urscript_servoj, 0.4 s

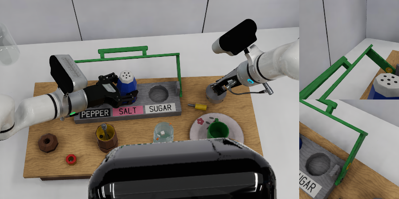R joints 45 76 -134 -77 -109 -48 185, 459 -173 174, 37 27 -89, 59 -81 0, 15. L joints -36 -102 114 41 51 44 -76, 472 58 170, 46 -77 -44, -86 -51 1, 48. Camera -26 35 971, 50 -4 -87, -7 -100 0
servoj([0.7901, 1.3348, -2.3361, -1.3493, -1.9001, -0.8331, 3.2318]) # right
rq_move(192) # right
servoj([-0.6319, -1.7826, 1.9855, 0.7119, 0.8908, 0.7663, -1.3294]) # left
rq_move(54) # left

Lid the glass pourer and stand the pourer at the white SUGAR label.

rq_move(255) # right
servoj([-0.6284, -1.7839, 1.9888, 0.7143, 0.8991, 0.7587, -1.3288]) # left
rq_move(0) # left
